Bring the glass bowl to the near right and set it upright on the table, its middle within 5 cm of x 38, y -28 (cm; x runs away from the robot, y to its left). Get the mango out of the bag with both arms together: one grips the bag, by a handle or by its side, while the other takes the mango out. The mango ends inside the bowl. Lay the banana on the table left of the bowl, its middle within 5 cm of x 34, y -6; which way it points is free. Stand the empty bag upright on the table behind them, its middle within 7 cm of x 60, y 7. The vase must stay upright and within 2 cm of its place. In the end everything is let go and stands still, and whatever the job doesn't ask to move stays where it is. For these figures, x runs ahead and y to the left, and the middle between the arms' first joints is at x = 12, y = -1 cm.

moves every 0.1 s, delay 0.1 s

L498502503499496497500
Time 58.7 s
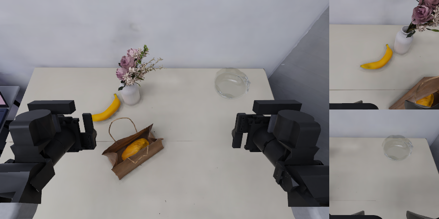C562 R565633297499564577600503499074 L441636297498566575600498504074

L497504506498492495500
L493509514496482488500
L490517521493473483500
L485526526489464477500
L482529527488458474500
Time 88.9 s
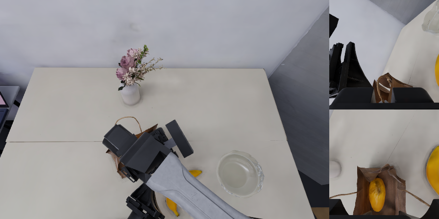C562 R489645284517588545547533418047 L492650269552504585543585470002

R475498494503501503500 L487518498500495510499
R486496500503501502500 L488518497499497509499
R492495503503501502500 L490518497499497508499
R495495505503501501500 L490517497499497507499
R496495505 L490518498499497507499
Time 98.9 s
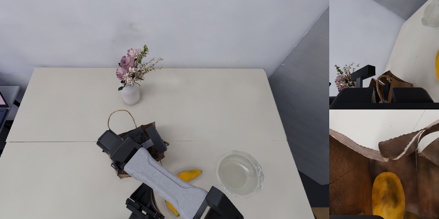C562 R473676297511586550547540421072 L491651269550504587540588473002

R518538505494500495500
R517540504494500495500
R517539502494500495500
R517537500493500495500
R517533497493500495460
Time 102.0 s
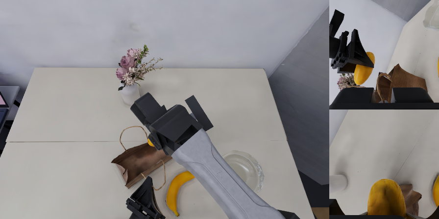C562 R503639299517587546549533419053 L492650269550503587540588474002

R505489497501499503490 L497505501
R505489497501499503490 L497505501
R505489497501499503490 L498505501
R505489497501499504490 L498505500
R505489497501499504490 L498505500
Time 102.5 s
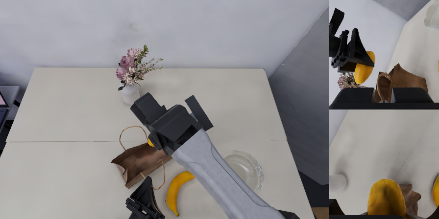C562 R503639299517587546549533419053 L491650269549503587540588475002

R505489497501499503490 L498505500
R504489497501499503490 L498505500
R504489497502499504490 L498505500
R504489497502499504490 L498505500
R504489496501499503490 L498505500
R505490496501499503490 L499505500
R505489496501499503490 L499505500
R513492493500500502490 L499505500
R521494490499501502490 L499505500
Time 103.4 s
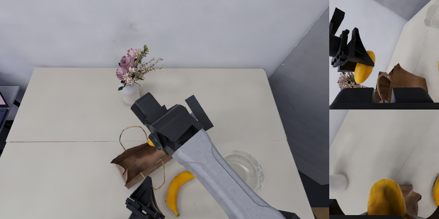C562 R503639299517587546549533419052 L491650269549503587540588474002

R540498483496503501490 L499505500
R555501479494504500490 L499505500
R568505474492505499490 L496503502495500499499
R573508471492504498490 L494502504492500497499
R574511469491504498490 L490496510485500491498
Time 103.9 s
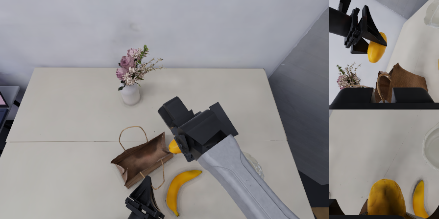C562 R523643292524590537543524413052 L490650270548505588540588473002

R574513468490503498490 L490495514480502487498
R571515468490503498490 L493492520479502482498
R569518469491501498490 L502491523480505479499
R559526471493499499490 L512489528484506480499
R552533473494498499490 L516489532487506483499
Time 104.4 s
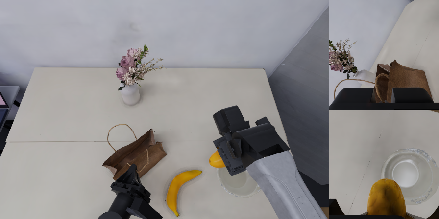C562 R555650282533592521534510406052 L478650279538524590553574458002

R538542476495496500490 L518491534491506487499
R529546480497495501490 L516494535493505489499
R517546483497495502490 L516496537496504492499
R509544485498495503490 L515498538498503494499
R503539489499496503490 L514499538499503496499
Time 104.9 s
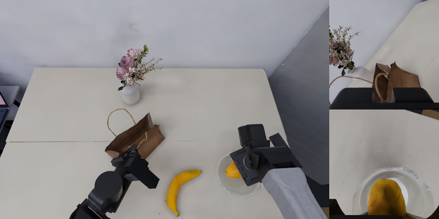C562 R570671276536592518534505406052 L478650297534529589566560455002

R500535490499497503490 L512501539499502498499
R499528492499498503490 L511502540499501498499
R499524492498499503490 L510503540499500499499
R499519492498499502490 L509504535499501499499
R499516492498499502490 L509505531499501499499
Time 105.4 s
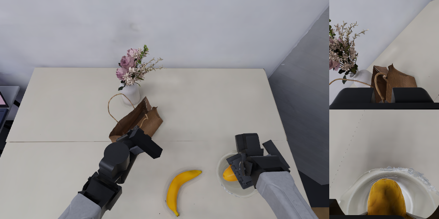C562 R570680276535592520536506407052 L479650312529529591571557459002

R499511493498499502516 L508505521
R499508493498499502516 L508505514499503500499
R499507493499499502515 L508505508499504500499
R499506494 L509505505499505501499
R499506493 L509505504499505501499
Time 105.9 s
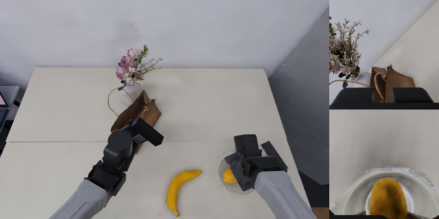C562 R570682275535592519536506407068 L479650318527529592573556461002

R499505494 L509505503499505501499
R499505494 L509505504499505501499
R499505494 L509505503499505501499
R499505494 L509505503499505501499
R499505494 L509505503499505501499
R499504495 L509505503499505501499
R499502497 L509505503499505501499
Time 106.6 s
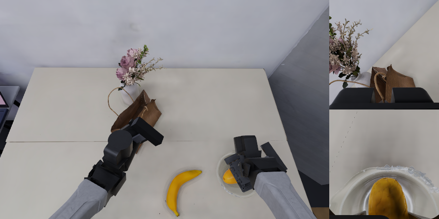C562 R570683274534592518536505407068 L479650318527529592573556461002

L508505502499505501499
L508505502499505501499
L508505502499505501499
L508505501499505501499
L508505501499505501499
R500498500 L508505501499505501499
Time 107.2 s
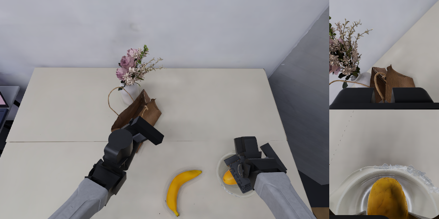C562 R570684274533593518536505407068 L479650319527529592573556461002

R500498500 L508505501499505501499
L508505501499505501499
L508505501499505501499
L507505500499504501499
L506505500499504501499
